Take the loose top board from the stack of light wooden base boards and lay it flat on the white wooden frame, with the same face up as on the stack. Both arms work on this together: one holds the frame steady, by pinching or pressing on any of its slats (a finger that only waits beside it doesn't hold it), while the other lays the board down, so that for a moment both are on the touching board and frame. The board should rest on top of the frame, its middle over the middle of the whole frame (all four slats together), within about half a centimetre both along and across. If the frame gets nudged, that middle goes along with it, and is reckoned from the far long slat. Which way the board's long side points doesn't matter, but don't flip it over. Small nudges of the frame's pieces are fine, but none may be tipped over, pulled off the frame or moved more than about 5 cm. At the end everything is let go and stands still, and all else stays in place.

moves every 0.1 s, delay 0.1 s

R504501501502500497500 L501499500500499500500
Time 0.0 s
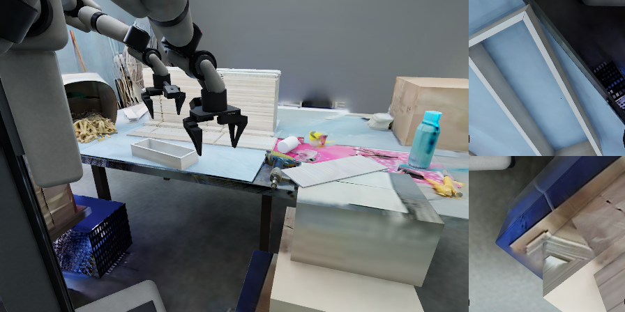C523 R491560399503600500585497552089e473473324 L440559478500600503416502446090e366471493

R507503501504500493500 L503497500501498500500
R512504502506501489493 L505496499501496501490
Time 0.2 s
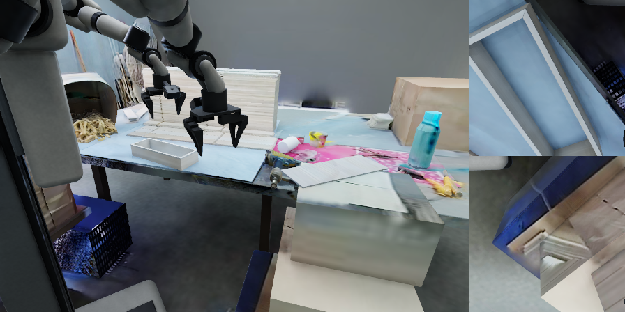C523 R493560399508600503585492552089e473473324 L440559479499600504417502444090e367471493

R514505502507501487493 L507495497500496501490
R515506501507501485491e498499499 L510493496501495501485e516495500
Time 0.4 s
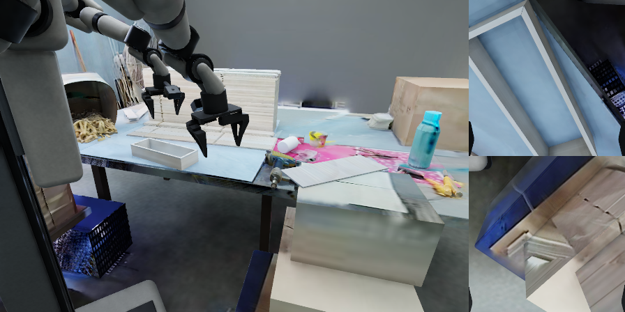C523 R495560400515599507585484551084e472473323 L440559478498600504419501442082e368472494

R516506501508501484495e498499500 L511491499502494501490e519494499
R517505502508501485493 L514489498503495500483
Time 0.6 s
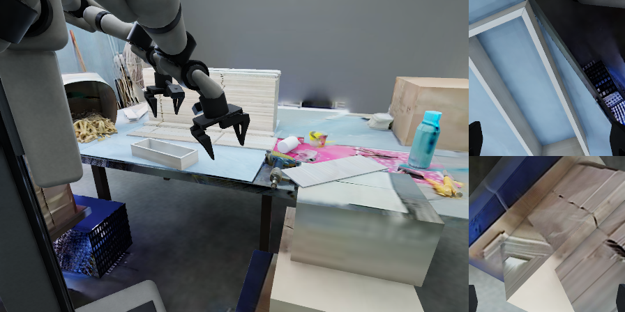C523 R499561400528595514582469548077e472474322 L441557478495600505422499437068e372471494

R519504505509501484495 L513490497502493501489
R517508502508501484492 L514490497502492501483
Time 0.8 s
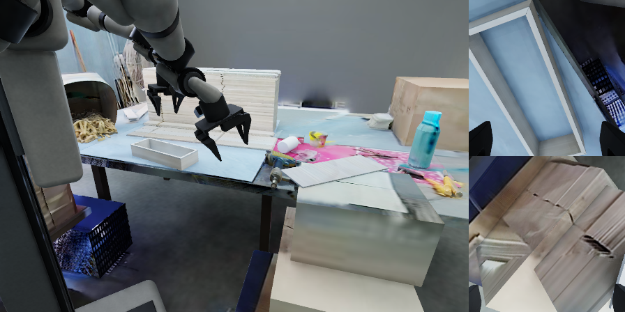C523 R503561402539590520578456545073e471476322 L443556477494600506426499433056e375472494

R517507501508501484494 L514489496501493501489
R518506501508502485492e502510503 L512490495501494501482e521497498
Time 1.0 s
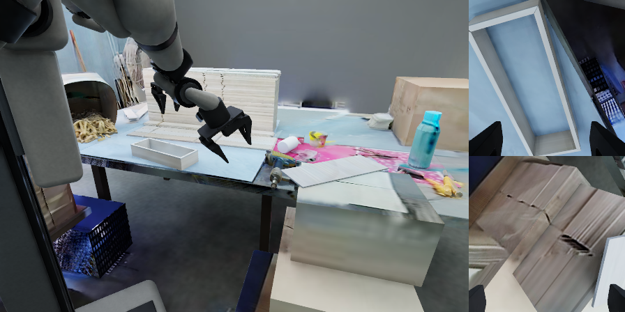C523 R506562403549583526572445541067e471478321 L445554477492599507429499429044e379472494

R518506501508502484495e503512504 L513490497502493501488e521495497
R515506505509500485493 L515488498503493500483
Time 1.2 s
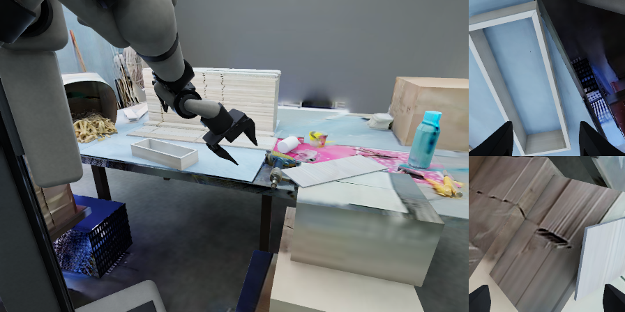C523 R512563401560575528566434536062e472481322 L447552477490599508434499425031e383472494

R512506508509499485495 L513490496502493501489
R515507504508500485492 L512491497502494501485
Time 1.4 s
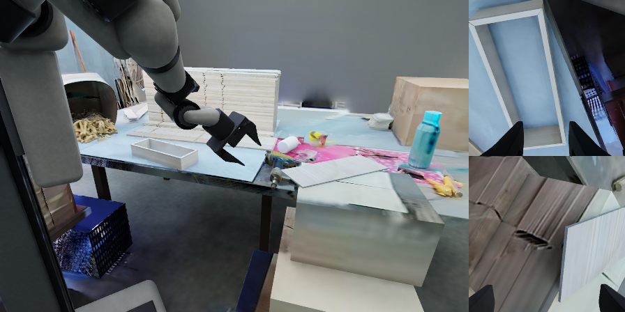C523 R514564403567566533558425532057e472484322 L449551476488599509438499422020e387472493

R512507505508500487494 L510493496501495501491
R507506505506500491500e497526497 L510493498501497500500
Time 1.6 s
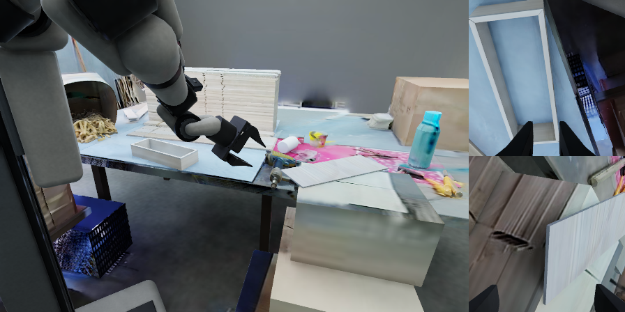C523 R518564403574557536550418527052e472489322 L449550475485599508441498419010e390472493

R505505505505500493500e495526495 L509493500502498499500
R502506503504500494500 L506495500501498499500
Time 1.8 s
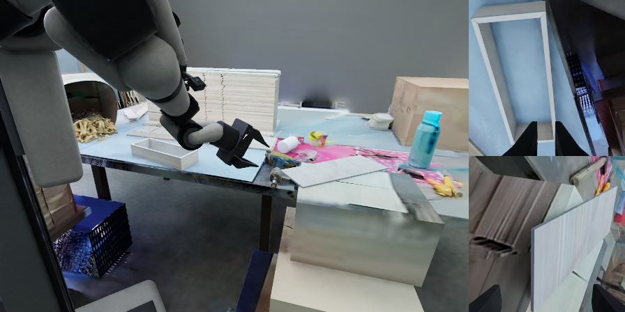C523 R520564405577551538545414523052e471493321 L451549475485599508443498418010e392471492

R501507499503500495500 L506495500
R503503501503500494500 L504496500501498500500
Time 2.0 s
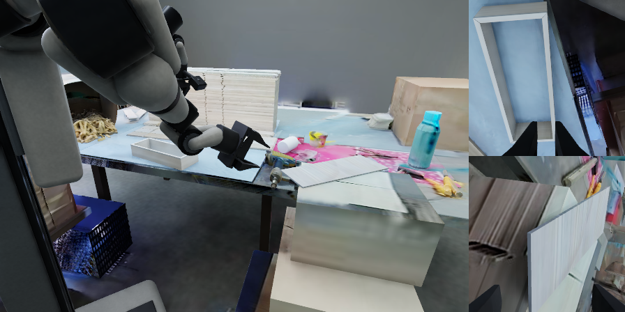C523 R521565404579547539542412522052e470497320 L451549475485599508444498417010e393470492

R501502502503500496500 L504496500
R499505502503500497493 L506496500501499499490
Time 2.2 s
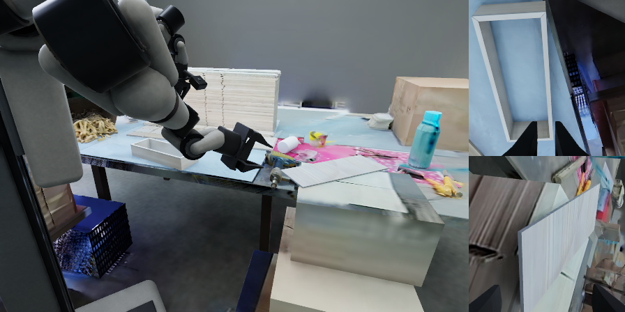C523 R522566404581544539539410520052e469500320 L452548475485599509445499416010e393469491

R502502503503500495493 L504498499500499500490
R502502503503500495500 L505497499
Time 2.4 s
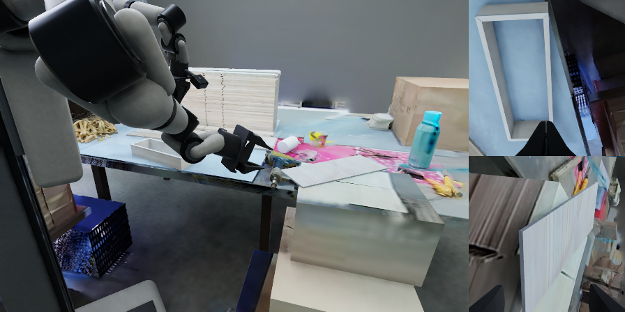C523 R523566404583540539536409519045e468503319 L452548475484598508446498416000e394469491

R498503504503499498500 L504497500
R497502504 L502498500e503494497
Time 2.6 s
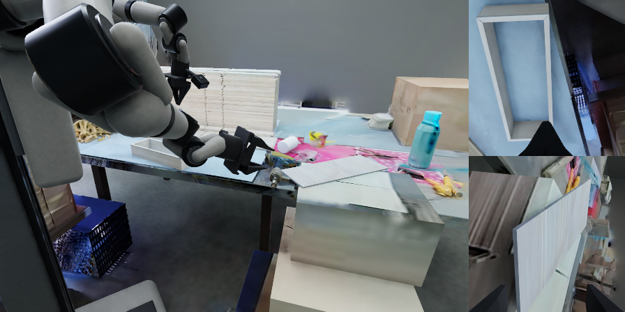C523 R523566404583539539535408518045e467505319 L452548475485598508446499416000e394468491

R498499504 Le503494497
R499498504 L504498500
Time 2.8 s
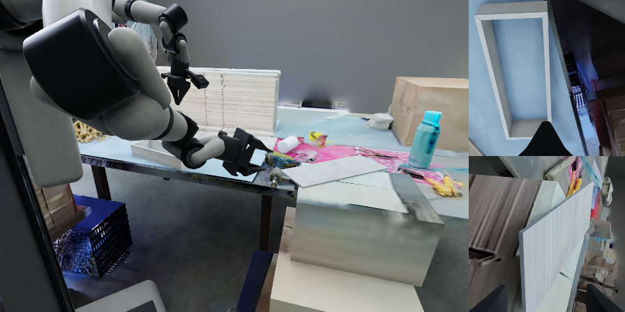C523 R523567404583539540535408518045e467505319 L452548475484598508446498416000e395468491

R499498503 L504498499
R499498503 L503499499
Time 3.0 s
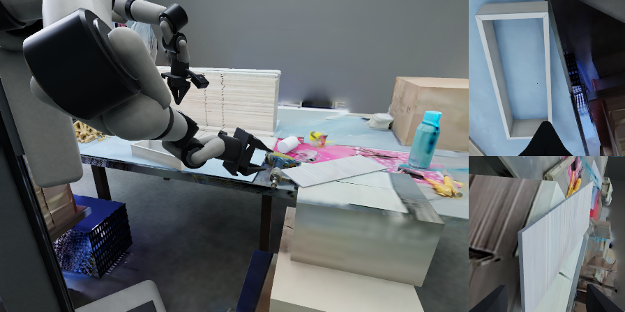C523 R523567404583539540535408518045e467505319 L452548475484598508446498416000e395467490

R499499503
R499499502
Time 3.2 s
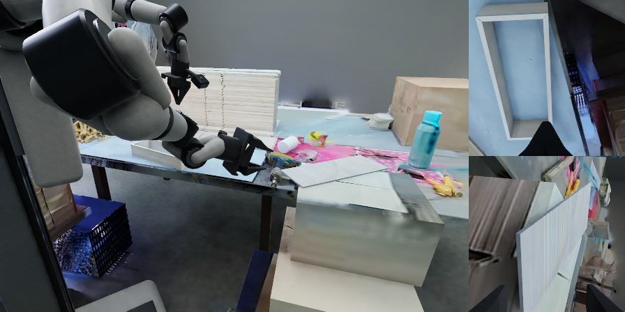C523 R523566404583538540534408517045e467506319 L453547475485598509446499416000e395467490

hold
hold
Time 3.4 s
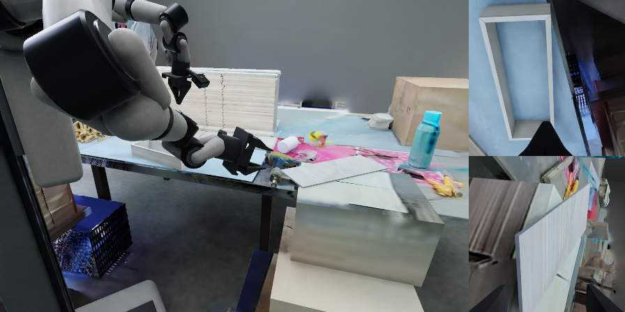C523 R523566404583538541534408517045e467506319 L453547475485598509446499416000e395467490

hold
hold
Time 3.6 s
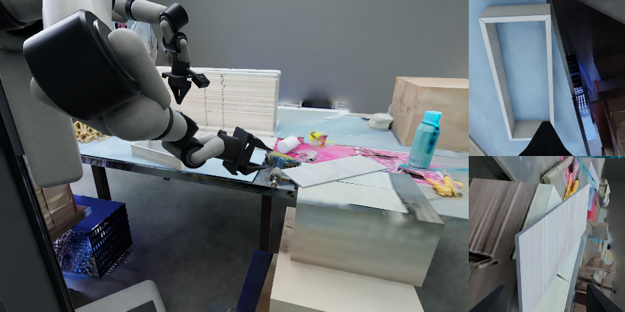C523 R523566404583538541534408517045e467506319 L453547475485598509446499416000e395467490

R503503500501501497500
R505506499503501493500
R506515496504501490500
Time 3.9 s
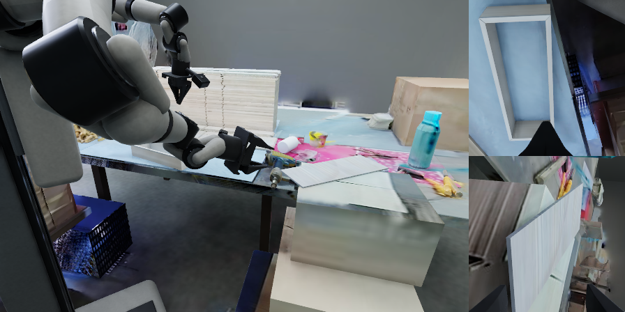C523 R525564406585531542527405513045e464511318 L453547475485598509446499416000e395467490

R505525492504502489500
R504529491505502489500
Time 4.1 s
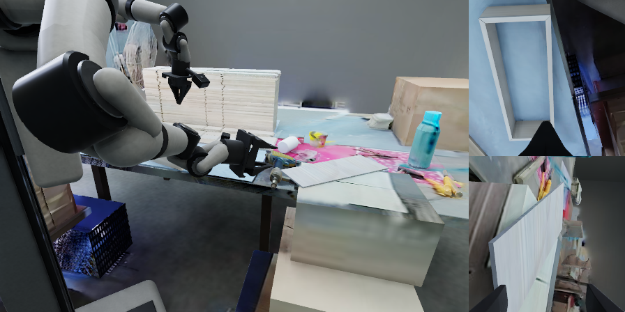C523 R528567404588520542517402510045e458520318 L453547475485598509446499416000e395467490

R504528494507502489500e442563513
R505525495505502491500e447554521
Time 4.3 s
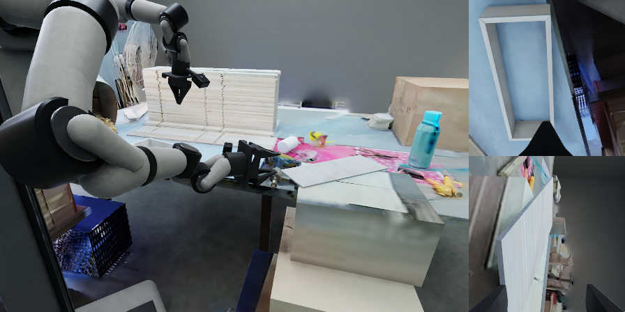C523 R530570404590507543505400505045e448532320 L453547475485598509446499416000e395467490

R505524498504503495500
R509516503503502498492
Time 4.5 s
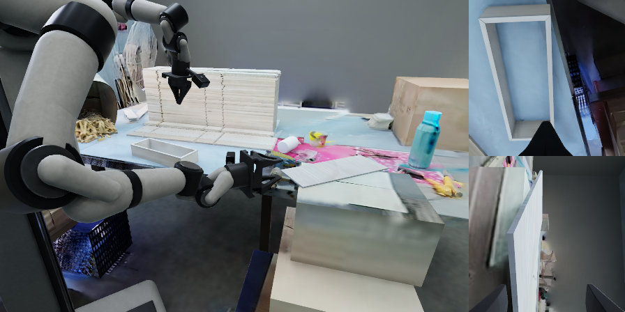C523 R531575403591502542502400502045e440540324 L453547475485598509446499416000e395467490

R516505504502502498492
R518499506501500498490
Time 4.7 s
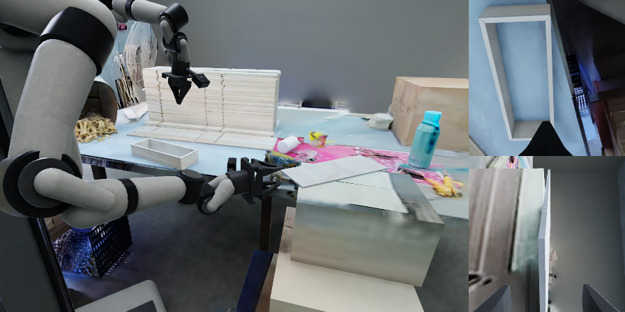C523 R533577404591501541501400501037e438544328 L453547475485598509446499416000e395467490

R519498506500500499494e498511519
R518498506500500500492e495511519
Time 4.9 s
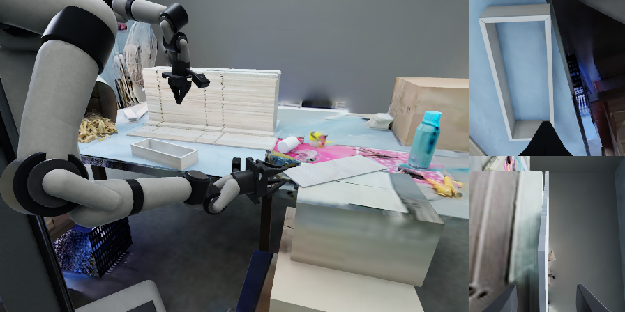C523 R537575405591499542498400500031e438546331 L453547475485598509446499416000e395467490

R515503506500501502495
R507506505500501502472
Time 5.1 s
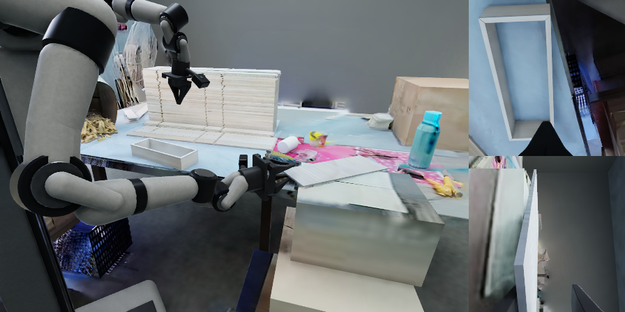C523 R540576406591499541499400500026e437547334 L453547475485598509446499416000e395467490

R504502503499500501474
R501501502500500501489
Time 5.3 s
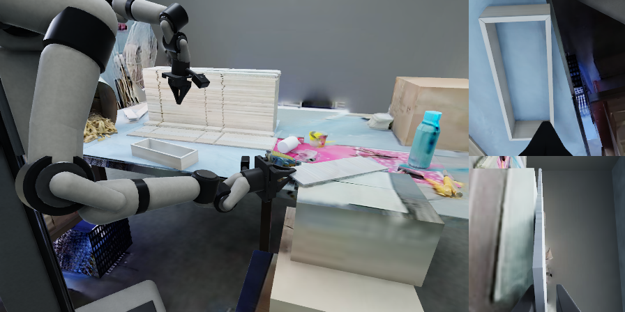C523 R541575406592499540499400500003e438548335 L453547475485598509446499416000e395467490

R500503501e498502502
R500503501
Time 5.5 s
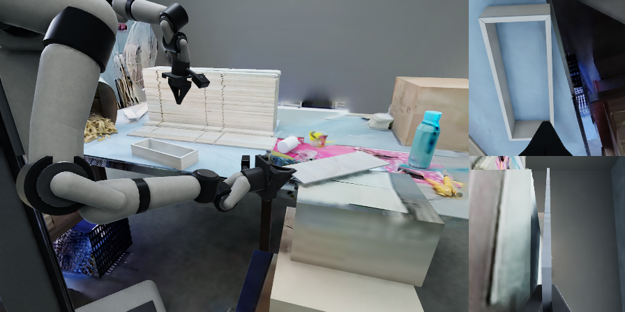C523 R541575407591499541499400500004e437548336 L453547475485598509446499416000e395467490

R500503501
R500493499
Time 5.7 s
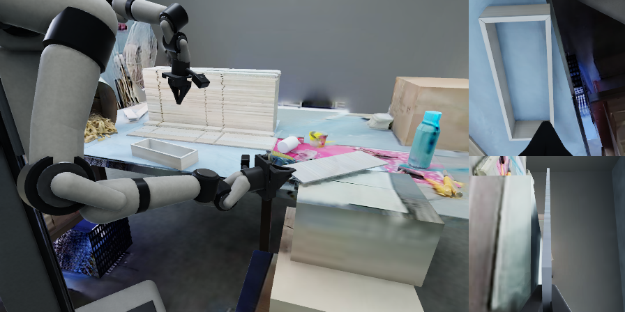C523 R541576407591499541499400499004e437548336 L453547475485598509446499416000e395467490

R499485499
R500473501500500499497
